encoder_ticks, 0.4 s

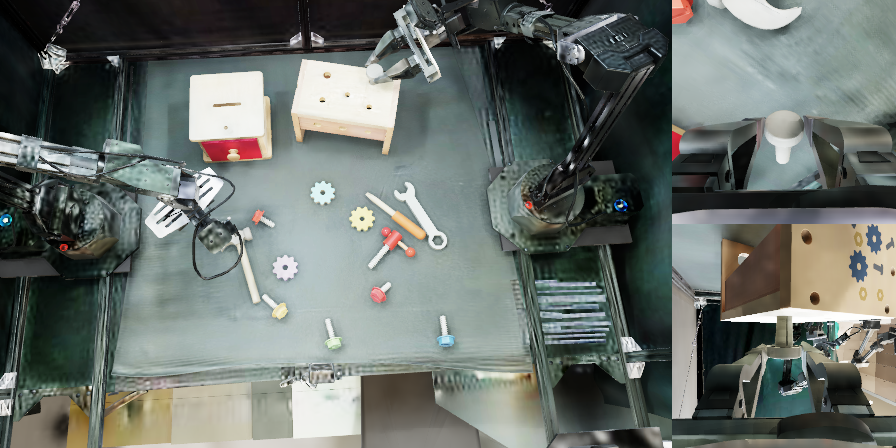R joints -67 11 27 77 74 -126, 251 -134 165, -31 89 -35, -94 -33 -1, 31. L joints -3 -10 44 6 62 42, 13 243 68, 9 10 -99, -66 75 1, 32. Camera -308 -23 995, 29 -2 -96, -6 -100 0
1284,2174,2357,2927,2893,610,31,2010,1932,2553,2114,2752,2522,32

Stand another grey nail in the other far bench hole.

1285,2182,2364,2932,2897,611,0,2023,1923,2518,2112,2785,2536,0
